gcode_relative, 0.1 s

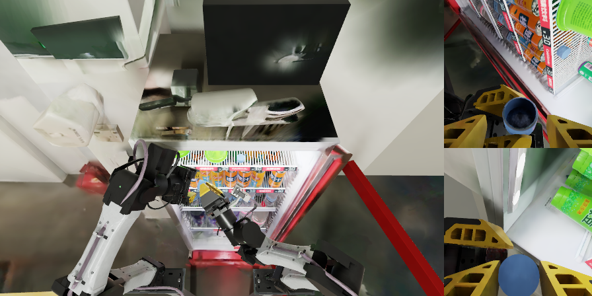R 219 39 783, 72 56 41, 55 -12 -82, 29. L 216 72 800, 37 -49 -79, 81 -24 53, 45. Camera -99 -22 1448, 57 1 -82, 1 -100 -1

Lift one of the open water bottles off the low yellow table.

T1 G91 G1 X0.0 Y0.0 Z0.0 A0.0 B0.0 C0.0 S0.0
T2 G91 G1 X-0.4 Y11.2 Z-6.5 A0.8 B0.6 C0.6 S45.5
